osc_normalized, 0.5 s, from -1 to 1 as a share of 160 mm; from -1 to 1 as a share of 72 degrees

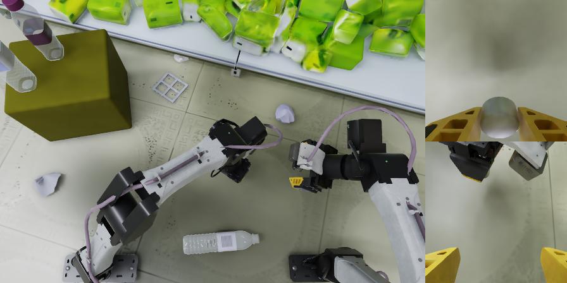R 249 -212 169, 22 61 -76, 97 -23 10, 64. L 265 -57 59, -4 -12 -99, -59 -80 12, 27. Camera 58 -1 893, 34 0 -94, 0 -100 0

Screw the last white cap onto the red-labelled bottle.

[0.011, -0.032, -0.017, -0.015, 0.031, -0.044, -0.38, 0.013, -0.012, -0.181, 0.037, 0.004, 0.009, 0.70]
